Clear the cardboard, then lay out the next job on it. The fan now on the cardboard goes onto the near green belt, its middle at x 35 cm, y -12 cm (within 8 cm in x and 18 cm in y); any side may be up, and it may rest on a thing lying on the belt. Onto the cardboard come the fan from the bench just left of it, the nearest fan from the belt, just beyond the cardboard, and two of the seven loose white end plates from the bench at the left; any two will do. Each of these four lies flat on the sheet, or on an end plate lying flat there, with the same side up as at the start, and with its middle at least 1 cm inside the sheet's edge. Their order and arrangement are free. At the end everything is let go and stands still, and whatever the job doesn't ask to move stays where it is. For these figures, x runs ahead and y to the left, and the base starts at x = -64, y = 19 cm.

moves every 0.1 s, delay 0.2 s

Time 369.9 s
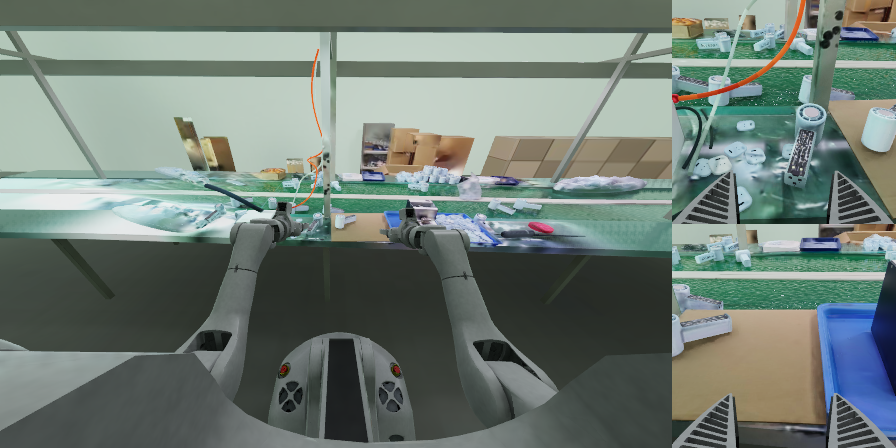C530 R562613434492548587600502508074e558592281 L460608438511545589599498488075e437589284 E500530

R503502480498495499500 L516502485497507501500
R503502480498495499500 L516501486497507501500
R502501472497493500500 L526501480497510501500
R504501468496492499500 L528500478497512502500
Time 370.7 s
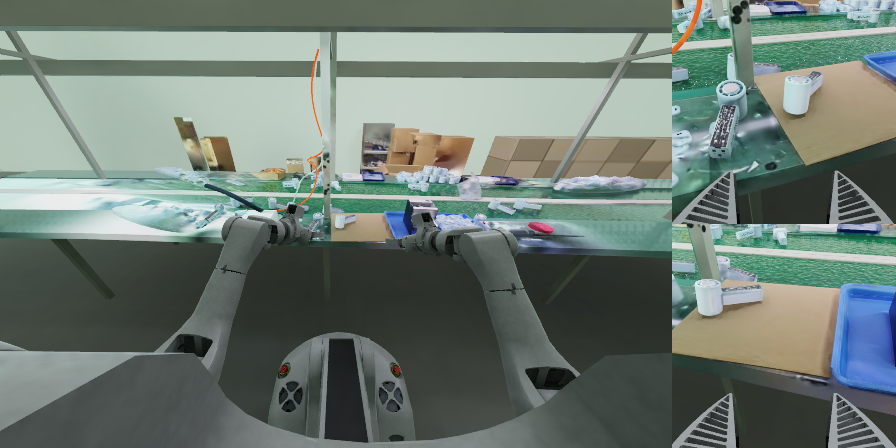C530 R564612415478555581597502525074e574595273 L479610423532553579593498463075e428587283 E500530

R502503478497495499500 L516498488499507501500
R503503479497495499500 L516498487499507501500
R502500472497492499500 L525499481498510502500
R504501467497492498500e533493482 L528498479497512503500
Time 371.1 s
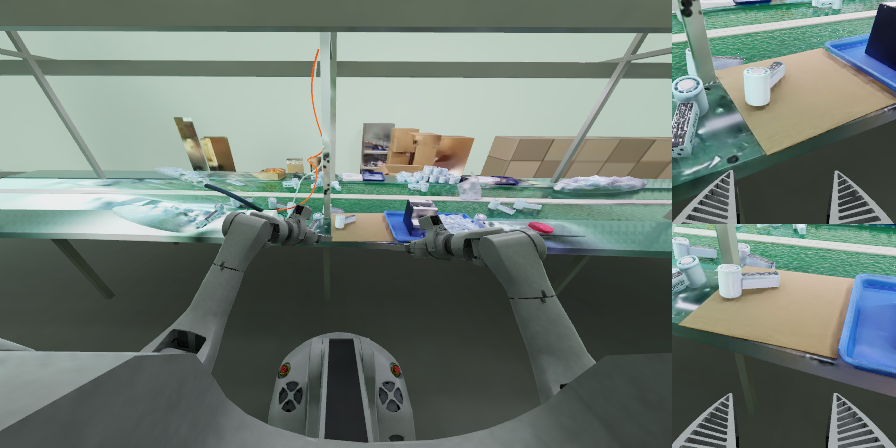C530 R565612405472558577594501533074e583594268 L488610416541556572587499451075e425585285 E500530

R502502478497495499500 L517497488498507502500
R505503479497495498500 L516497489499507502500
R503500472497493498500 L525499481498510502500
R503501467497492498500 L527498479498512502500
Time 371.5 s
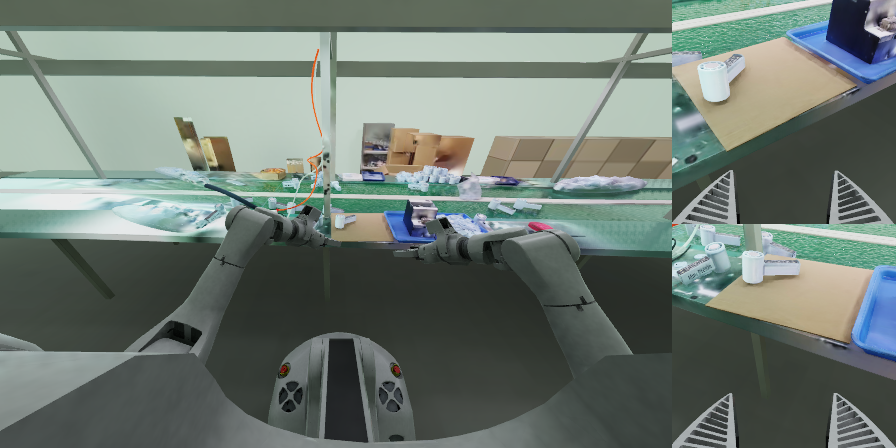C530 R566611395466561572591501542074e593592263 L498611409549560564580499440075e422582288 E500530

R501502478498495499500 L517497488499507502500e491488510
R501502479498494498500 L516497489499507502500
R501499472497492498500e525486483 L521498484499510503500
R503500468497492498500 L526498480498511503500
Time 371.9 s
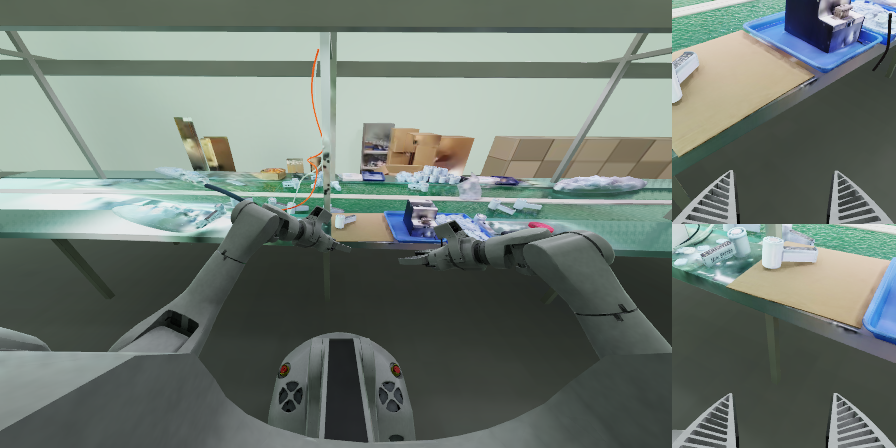C530 R568611385462564567587501549074e600589258 L508611401555563555571499430075e419578292 E500530

R502502479498495498500 L516497489499507502500
R500503478498494498500 L516497489499507502500
R500499474498493499500 L522500484499509503500
R500501474497493499500 L522498485499509503500
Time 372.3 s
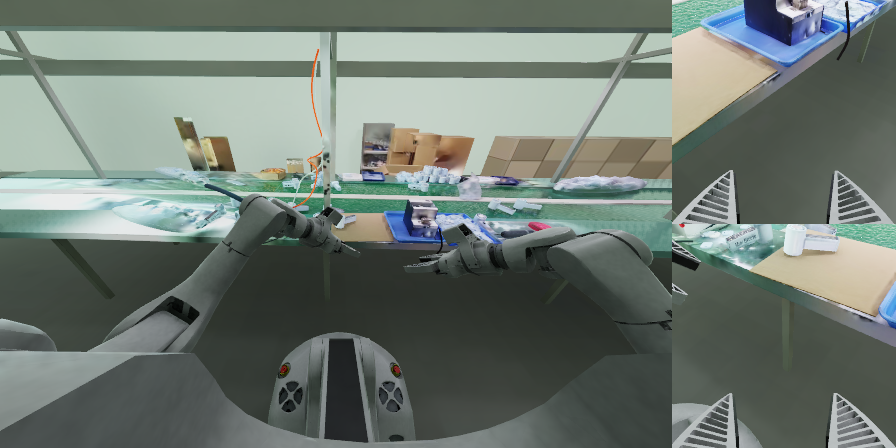C530 R569610375458567561582500557074e608585252 L517611395560566546561499421075e419573297 E500530

R499502478498494499500e517484485 L517497488499507502500
R499501488499497499500e513488489 L508497495500504501500
R502503490499498498500 L507499495500504501500e496489507
R501501490499498499500 L509500494500504501500e497488509
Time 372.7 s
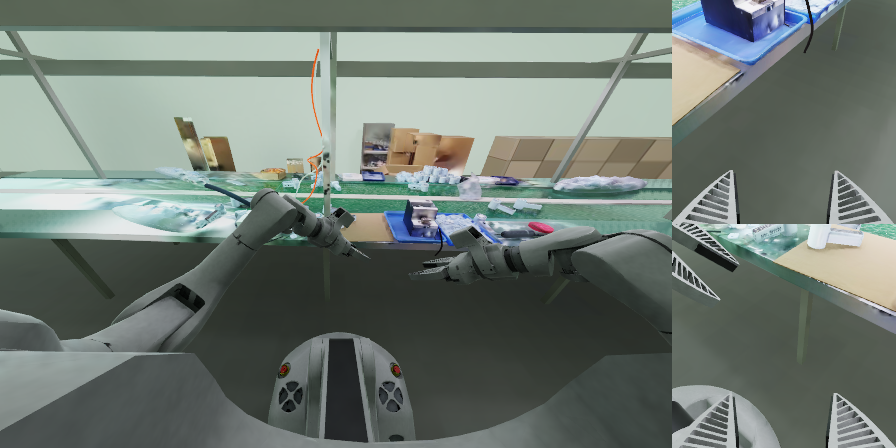C530 R569610367454569556577500563074e614580246 L525611389562569538552500415075e419569301 E500530

R499501490499497500500 L506497498500503501500
R499500492 L506498498500503501500
R500500493499498499500 L506498497
R499500494e507491496 L505498497500502501500
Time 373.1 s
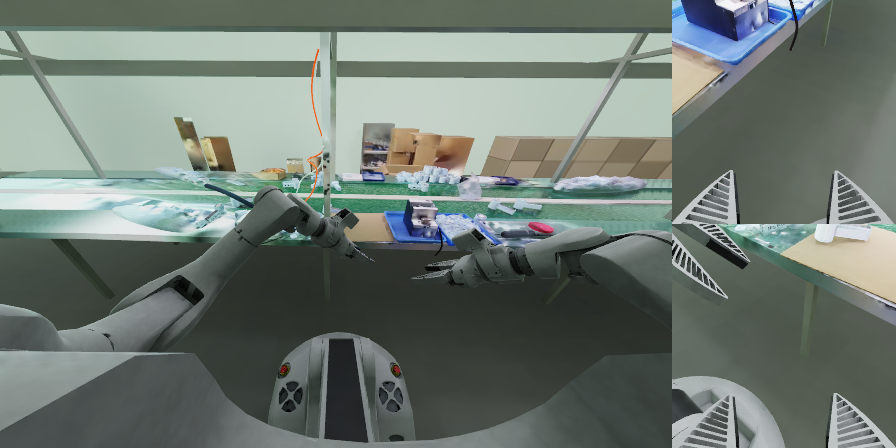C530 R570610363453570554576500565074e616577243 L529611386563570534547500412075e419566304 E500530

R500500495e507491495 L506498496
R501501495500498500500 L506498497500502500500
R500501495 L506499496500503500500e497491506
R500501496 L504499498e496490506
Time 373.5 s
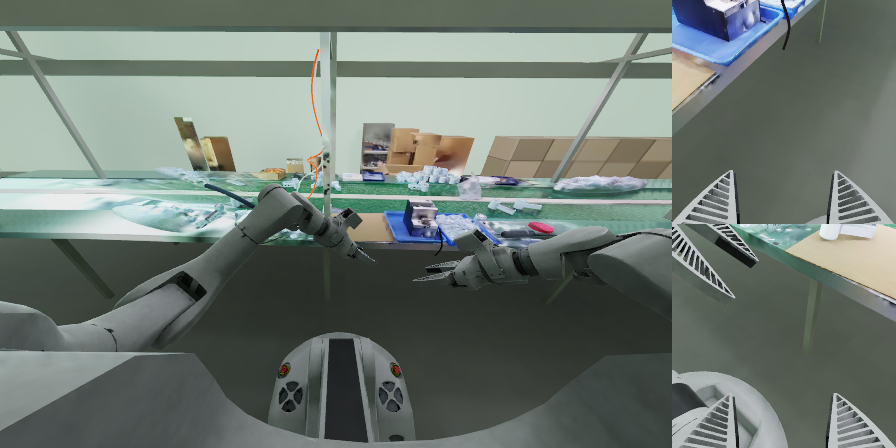C530 R570610361453571553574500567074e618575242 L530611384563571532545500411075e419564305 E500530

R500500498 L498498505
L499499503
hold
hold
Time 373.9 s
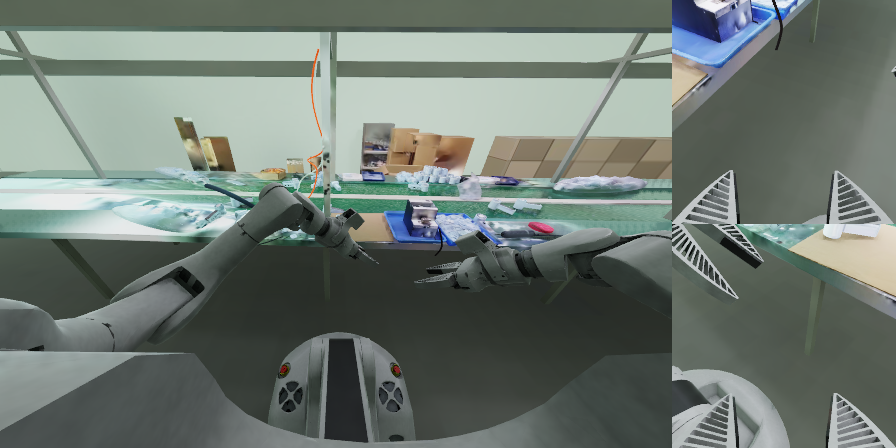C530 R571610360452571552574500568074e619574241 L532611383564571531543500410075e418562306 E500530

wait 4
B505499504
B510498509
B515498513
B518497515
B520496516
B521495516
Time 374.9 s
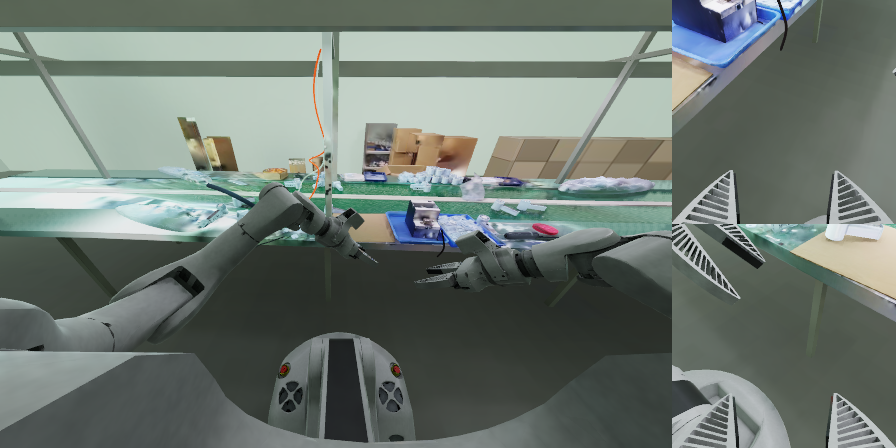C530 R569613361452571552574500567074e617577241 L530614384564571530543500410075e416565308 E500530

B521495516
B521495516
B521495516
B521495516
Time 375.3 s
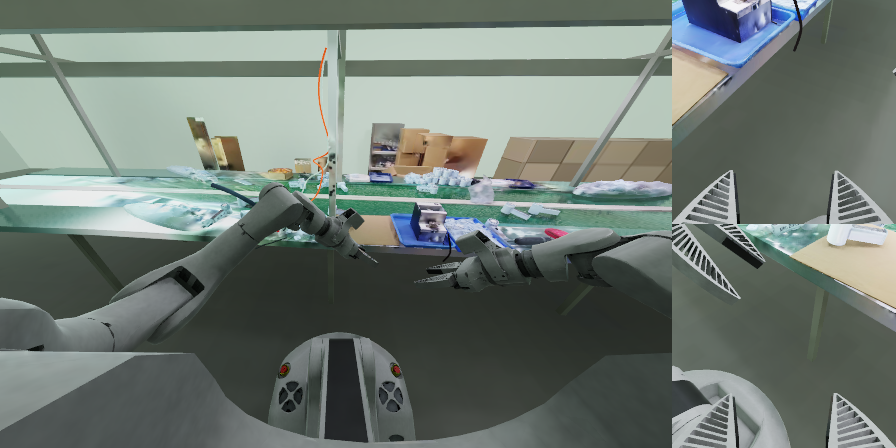C530 R573608358452571552574500567074e621572238 L535609382564571530542500409075e420560305 E500530

B521495516
B521495516
B521495516
B521495516
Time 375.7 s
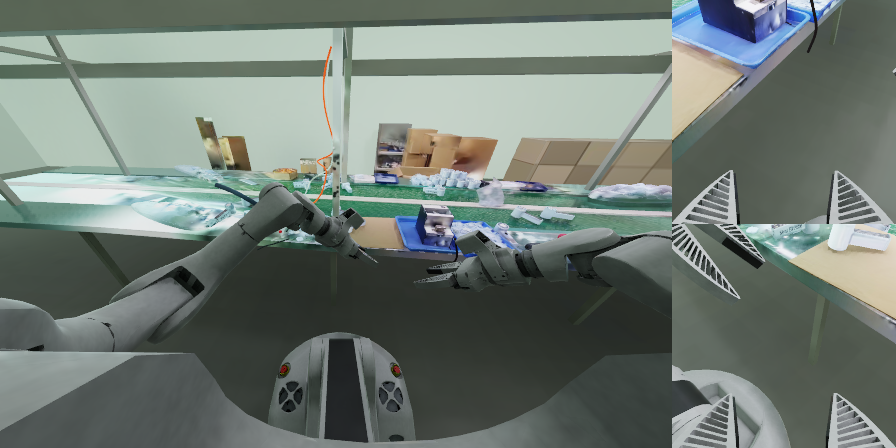C530 R566613359452571552574500567074e614577239 L528614383564571531543500410075e414565306 E500530

B521495516
B521495516
B521495516
B521495516
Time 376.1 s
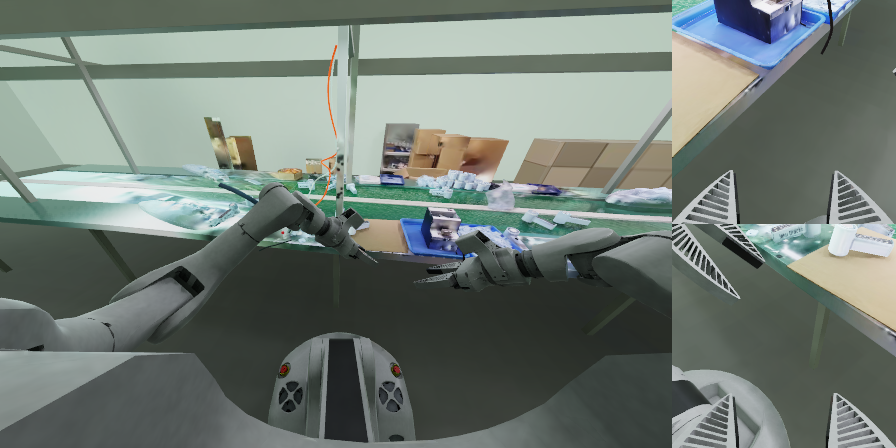C530 R569612360452571552574500567074e616576240 L530613384564571530542500409075e416564308 E500530

B521495516
B521495516
B521495516
B521494516
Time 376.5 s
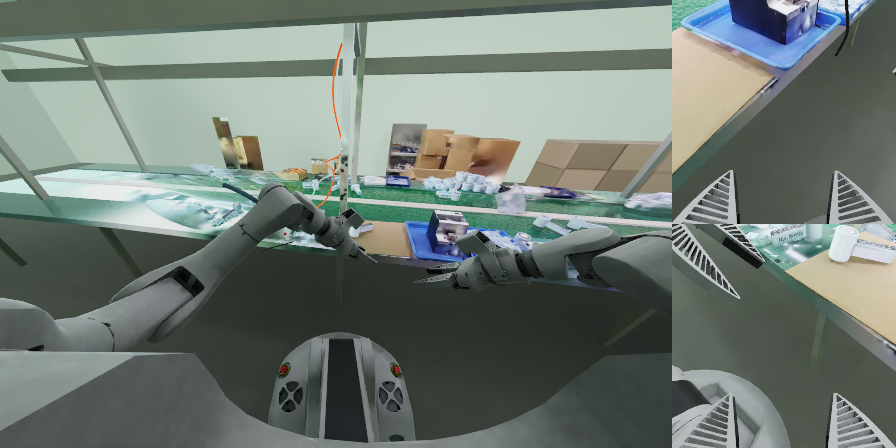C530 R571611360452571552573500568074e620575241 L533612384564571531543500410075e419563307 E500530

B521494516
B521494516
B521495516
B521495516
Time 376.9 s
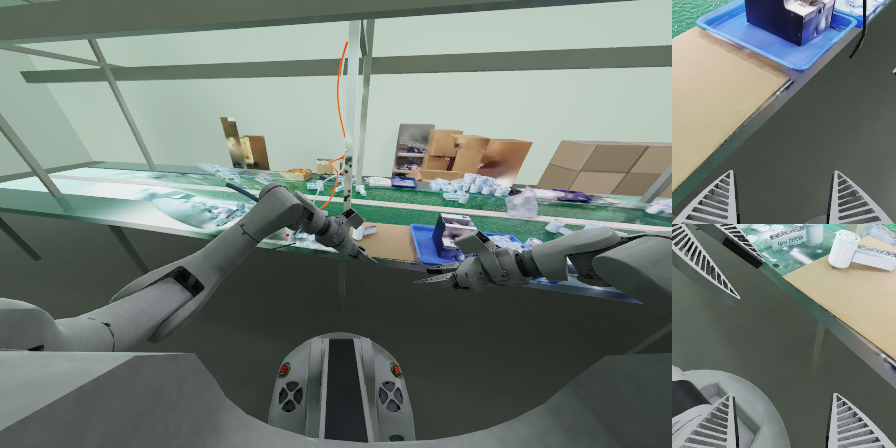C530 R570616363452571552574500568074e619580243 L532617386564571531543500410075e418568309 E500530

B521495516
B521495516
B521495516
B521495516
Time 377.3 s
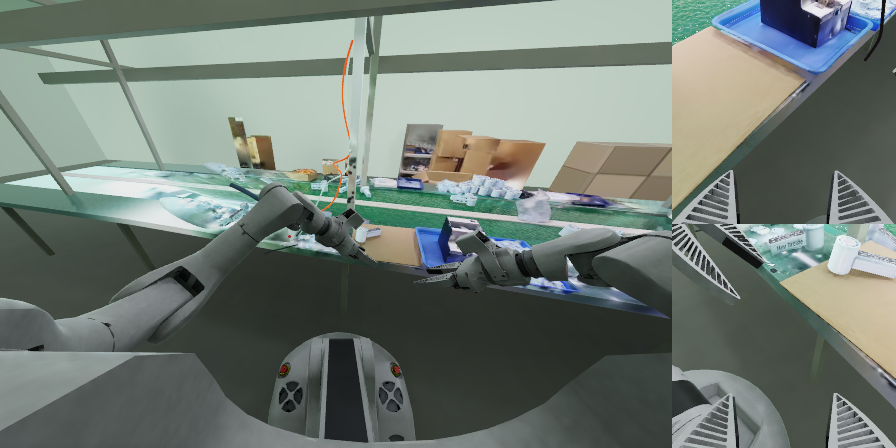C530 R573611363452571552574500568074e622575244 L535612387564571531543500410075e421563310 E500530

B521495516
B521496516
B521496516
B521496516
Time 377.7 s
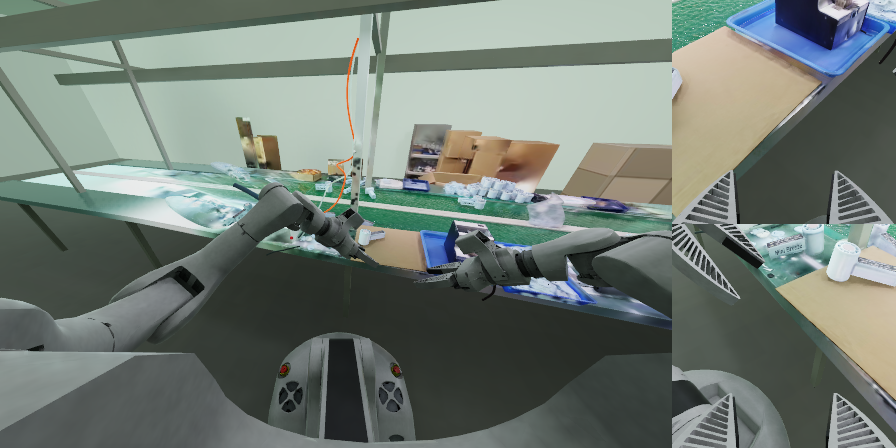C530 R569612360453571553574500567074e615576239 L530613384564571530542500409075e416564308 E500530

B521496516
B521497516
B522497516
B522497516
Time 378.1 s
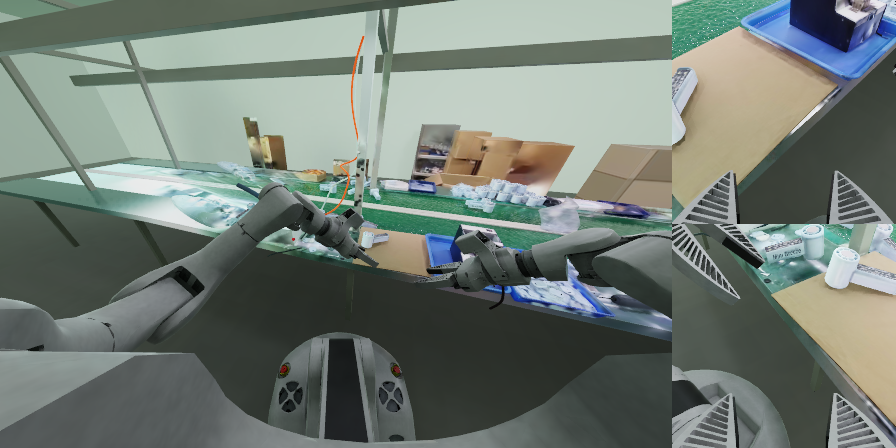C531 R571616355452571552573500568074e619581236 L532617379564571531543500410075e419569301 E500530

B522497516
B522497516
B522498516
B522498516
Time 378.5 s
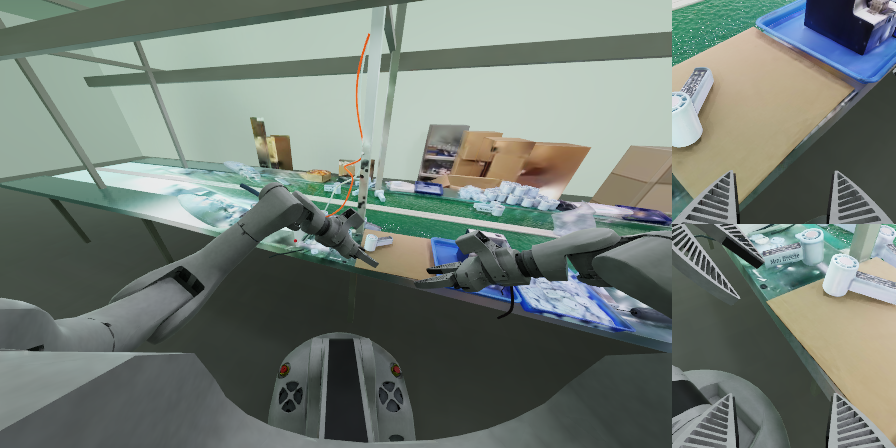C531 R567610359452571552573500568074e616574240 L529611383564571531543500410075e416562305 E500530

B522498516
B521498516
B521497516
B521497516
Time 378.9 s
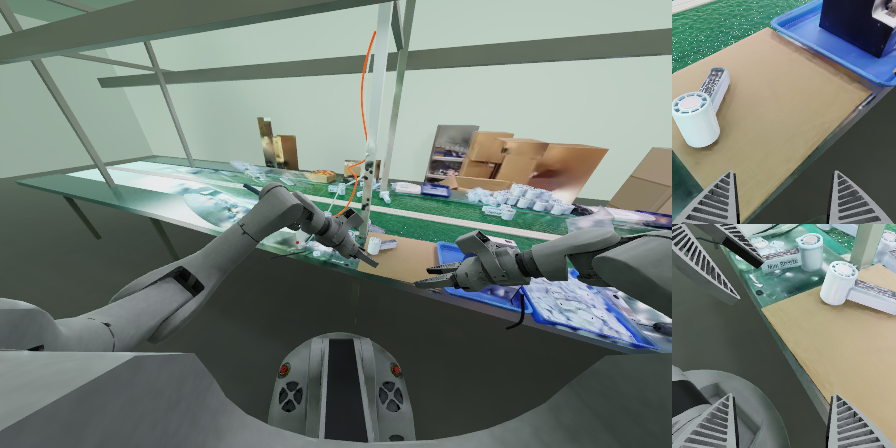C530 R569610356453571553574500567074e616574236 L531611380564571530542500409075e416562304 E500530

B521497516
B522497516
B522498516
B522498516
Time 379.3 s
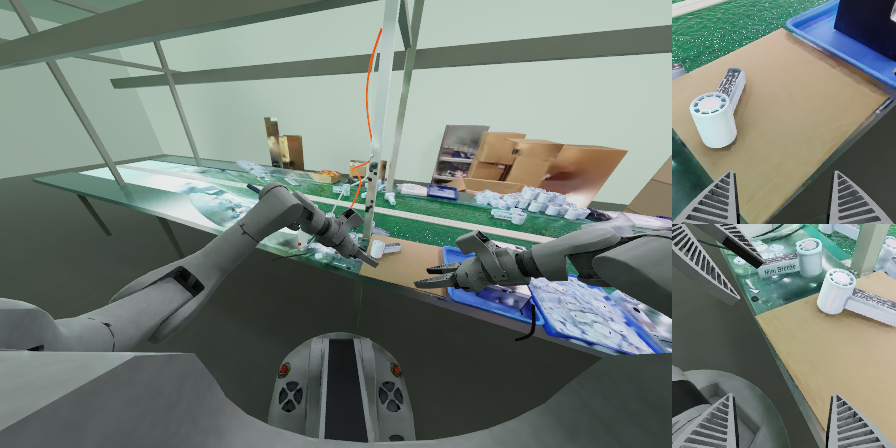C530 R565614361452571552573500568074e614578241 L527615384564571531543500410075e413566307 E500530

B522498516
B522498516
B522497516
B522497516
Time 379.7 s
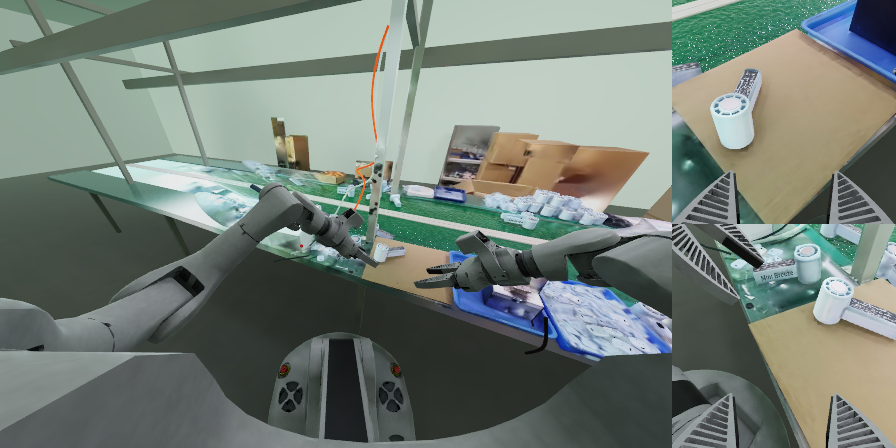C530 R568613361451571552573500568074e618577242 L529614384564571531544500410075e417565306 E500530

B522497516
B522497516
B522497516
B522498516
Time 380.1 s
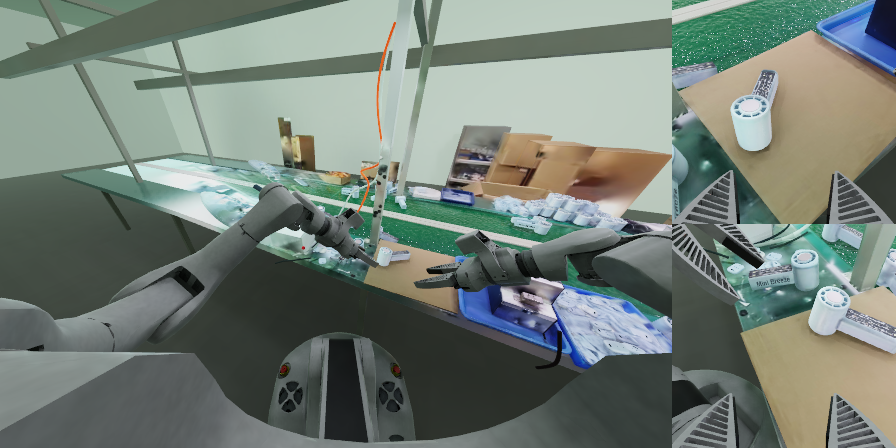C530 R570612359452571552573500568074e619576239 L532613382564571531543500410075e418564304 E500530

B521498516
B521498516
B521497516
B522497516
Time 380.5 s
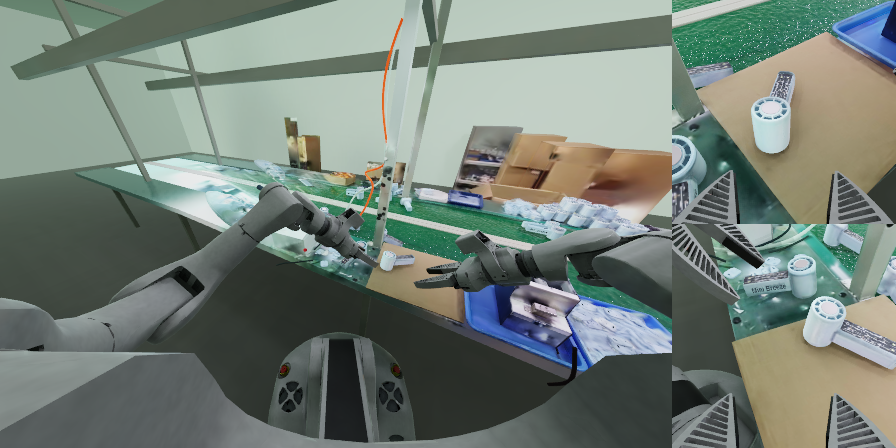C530 R568611365452571552574500568074e617575245 L530612389564571531543500410075e416563312 E500530

B522497516
B522497515
B522497516
B522497516
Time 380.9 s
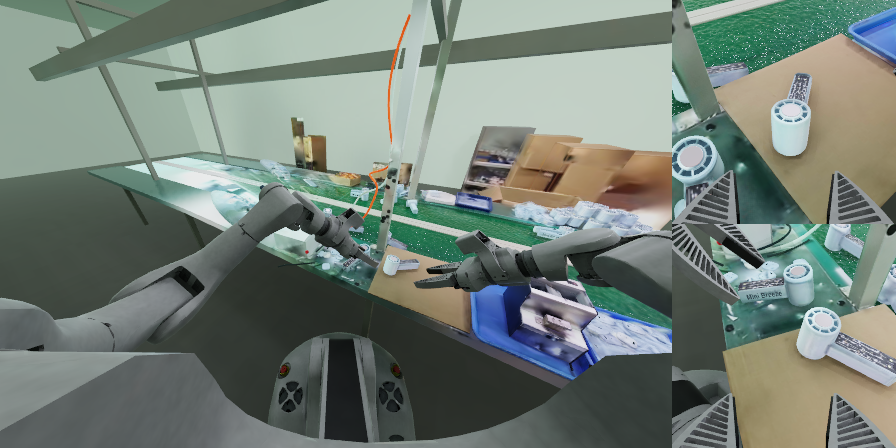C531 R564610360452571552574500567074e613575240 L526611384564571530543500410075e412563307 E500530

B522497516
B522497516
B522497516
B522498516
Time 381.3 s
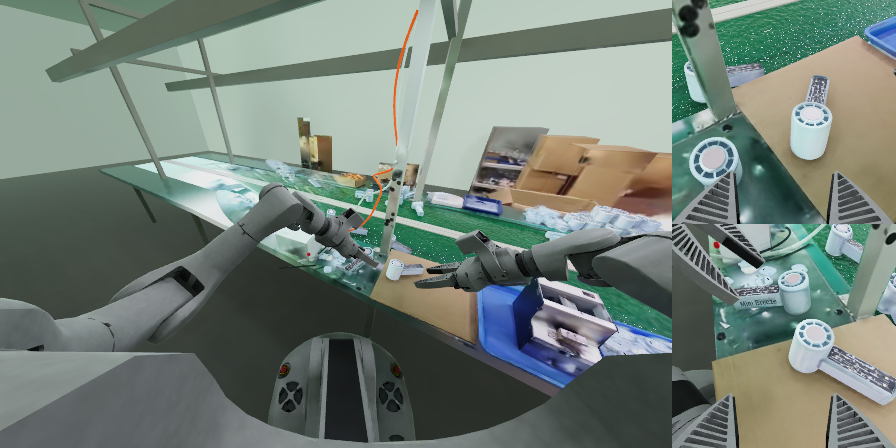C530 R571613359452571552574500567074e618577239 L532614382564571530542500409075e418565306 E500530

B522498516
B522498516
B522497516
B522497516
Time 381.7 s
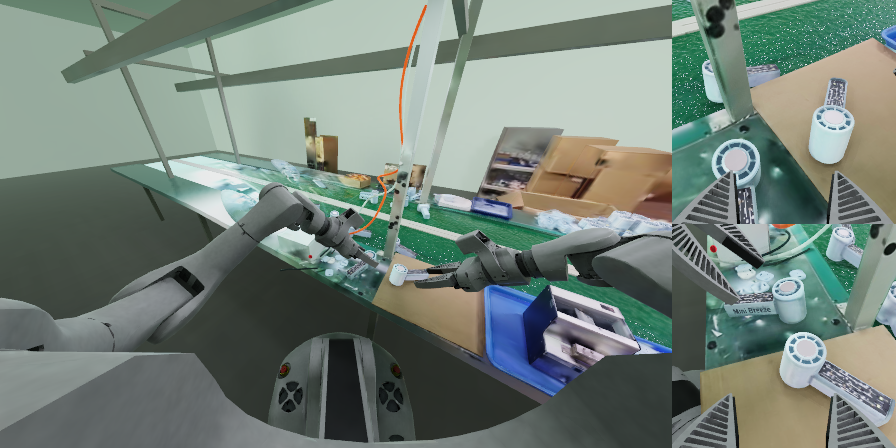C530 R567612357451571552573500569074e617576238 L528613380563571531544500410075e416564302 E500530

B522497516
B522497516
B522497516
B517498511
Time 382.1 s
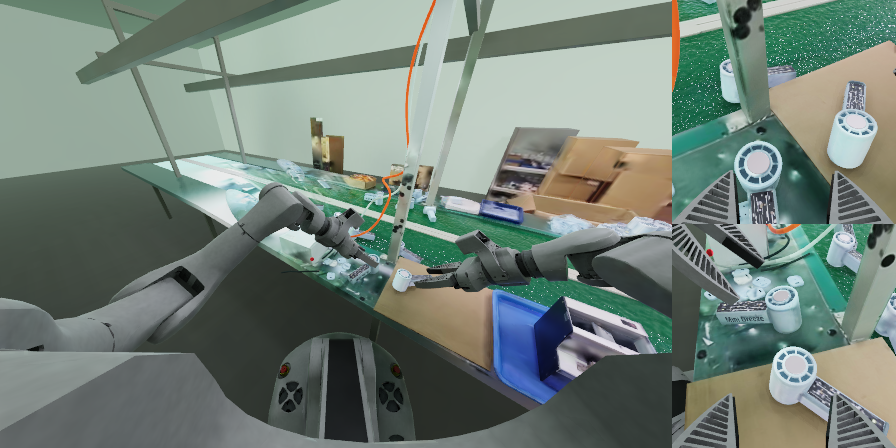C531 R569615358452571552573500568074e618579239 L530616382564571531543500410075e417567304 E500530

B512499506
B507499503
hold
hold
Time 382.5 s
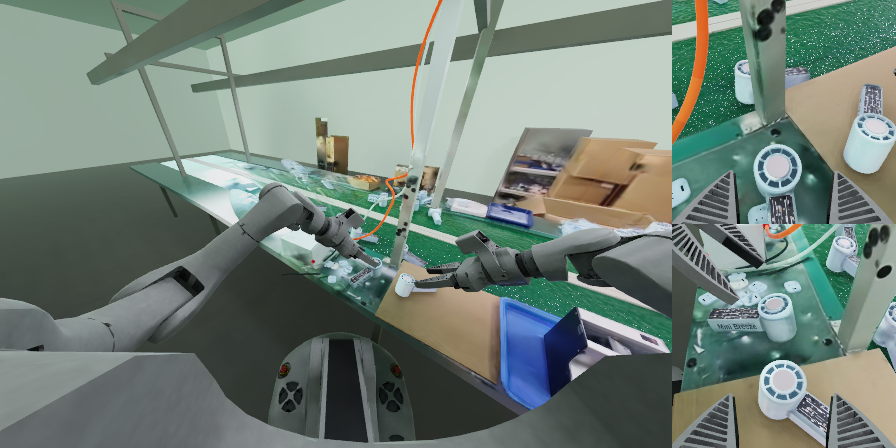C530 R574612356452571553574500567074e621576236 L536613380564571530542500409075e421564304 E500530

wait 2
R495506504
R491512508499500499500
R490514514
R490516516500500499500
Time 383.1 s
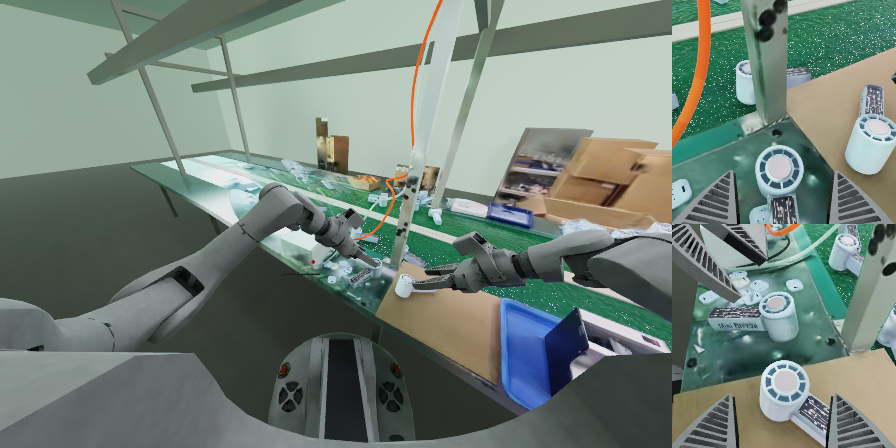C530 R572614356452571552574501567074e621577237 L536613380564571530542500409075e421564304 E500530

R492514515
R494509514
R495508512e501499506
R495507511e501499505
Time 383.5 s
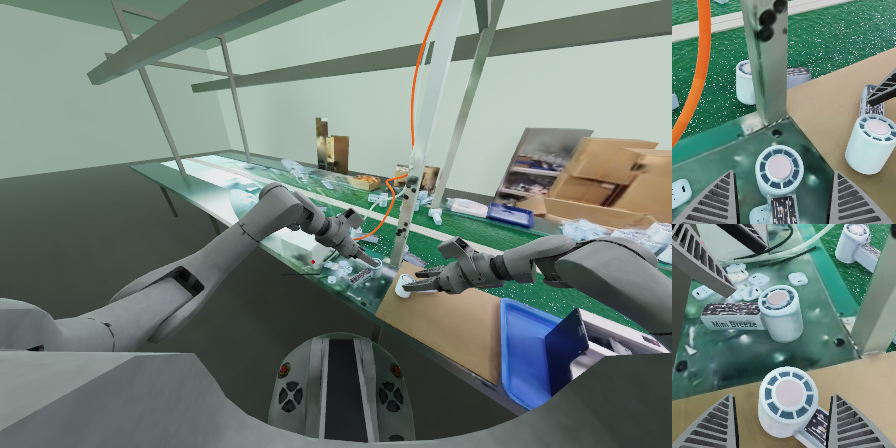C530 R567621361452572551574501568074e619579241 L536613380564571530542500409075e421564304 E500530

R497504506501499500460
R499499503501500500460
R500500500500500500460
R500501500500500500460
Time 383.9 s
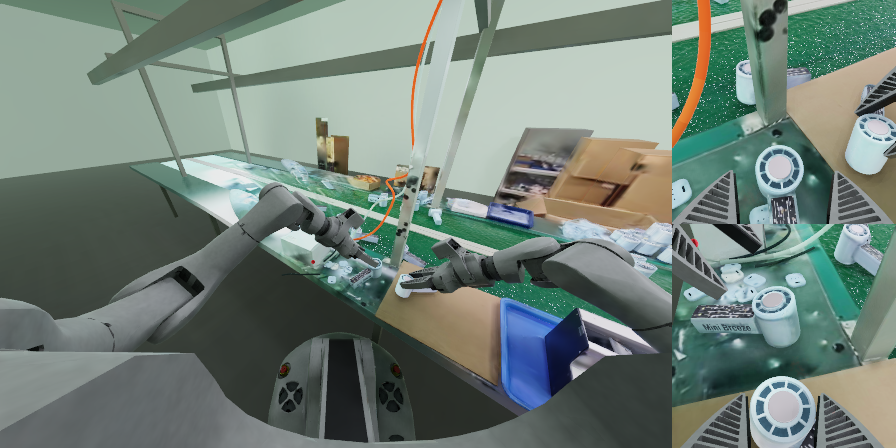C530 R566623364453571552574500568052e619579242 L536613380564571530542500409075e421564304 E500530

R500501500500500500460
R500500500500500500460
R500494500
R500489500
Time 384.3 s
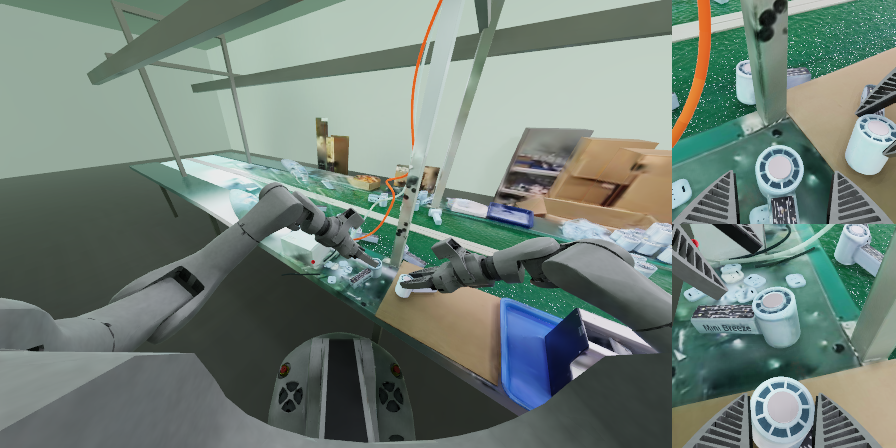C530 R566623364453571552574500568051e620579243 L536613380564571530542500409075e421564304 E500530

R499485500
R498483500
R498489500
R499495500
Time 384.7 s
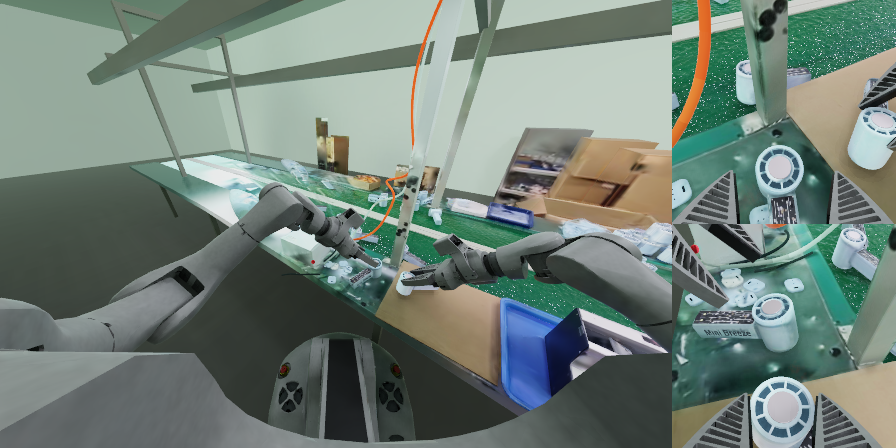C530 R566620364453571552574499567051e620578244 L536613380564571530542500409075e421564304 E500530

R499498500
hold
R498499500
R498499500
hold
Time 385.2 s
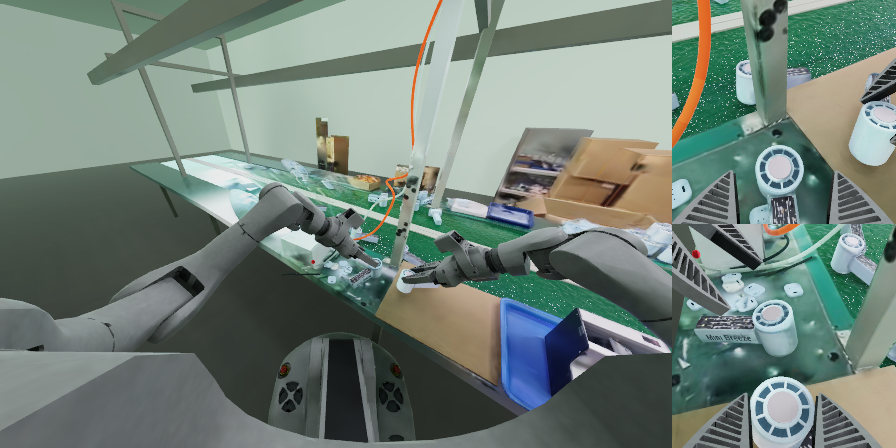C530 R566618364453571552574499568051e620578245 L536613380564571530542500409075e421564304 E500530

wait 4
R515500504500503500490
R529500508500507500490
R536502510500508500490
R537503510500509500490
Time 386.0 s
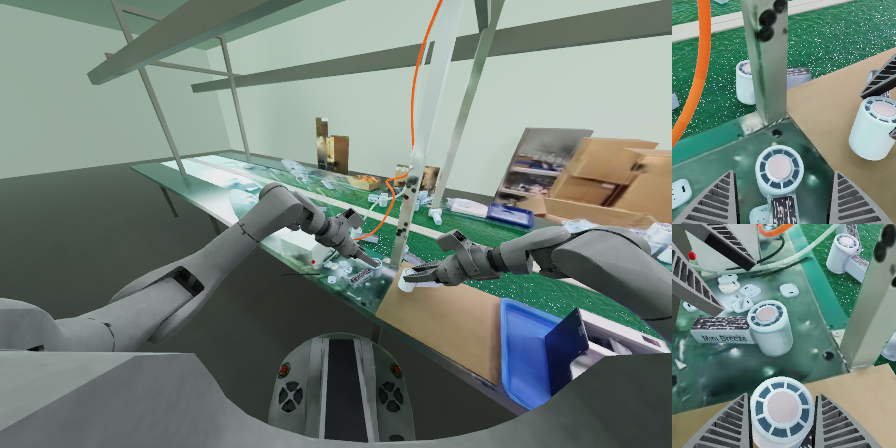C530 R569617365454571553575500566051e621578245 L536613380564571530542500409075e421564304 E500530

R537502511500509500490
R538502511500509499490e504495498
R540502511500509499490e505494498
R537501510500508499490
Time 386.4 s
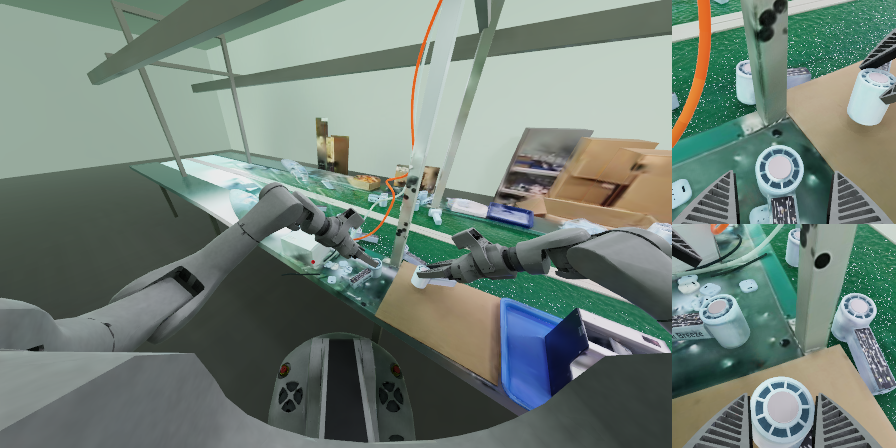C530 R583617369460571558583501556051e621577243 L536613380564571530542500409075e421564304 E500530

R523500507500505500490
R524500507501505500490
R532499510501507499490
R537500511500508499490
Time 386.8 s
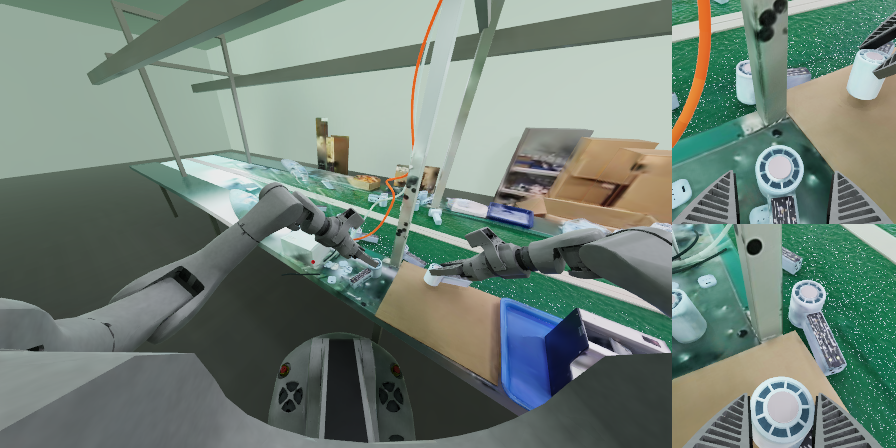C530 R596618372466571561588501548051e622576243 L536613380564571530542500409075e421564304 E500530

R526499509501506499490
R527498509501506499490
R534499510500508499490e504495504
R541498513501509499490e505494505
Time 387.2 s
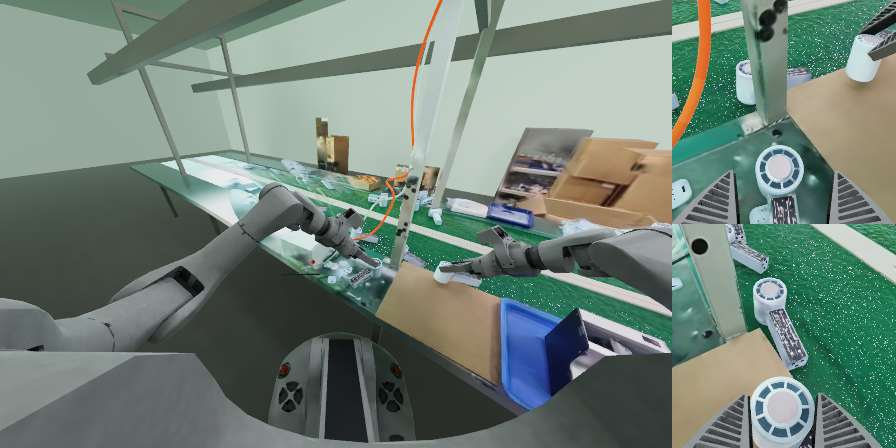C530 R606618375471571564591501541051e622576244 L536613380564571530542500409075e421564304 E500530

R525498508501505499490
R524497509501505499490
R532497511501507499490
R538498512501509499490
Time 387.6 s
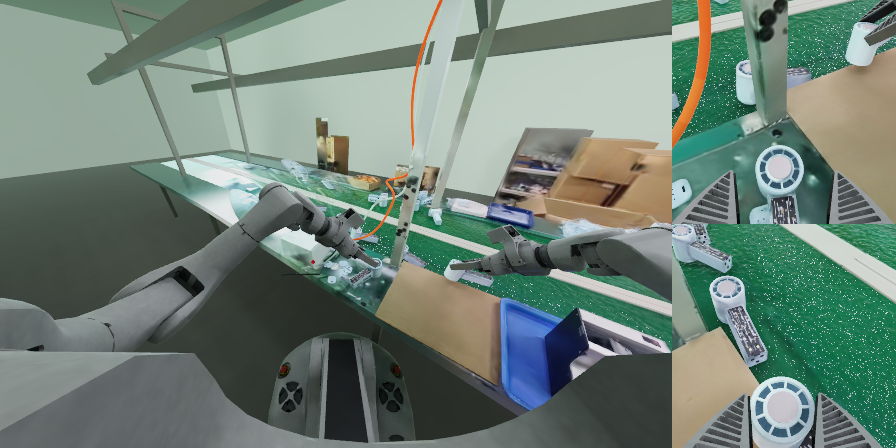C530 R618619378477572566595501532051e623575246 L536613380564571530542500409075e421564304 E500530

R525499508500506499490
R525499508500506499490
R534499510501507499490
R540499511501508499490e504493509
